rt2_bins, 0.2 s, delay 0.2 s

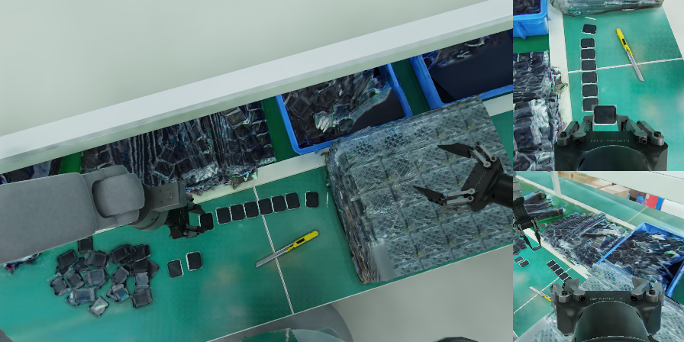R 307 -337 319, 57 52 -63, 70 -71 4, 85. L 334 79 102, -7 -41 -91, -100 7 4, 35. Camera 145 5 1157, 25 -5 -97, -21 -98 0

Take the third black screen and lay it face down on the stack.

0 128 137 127 126 129 136 54 126 128 132 122 130 130 194
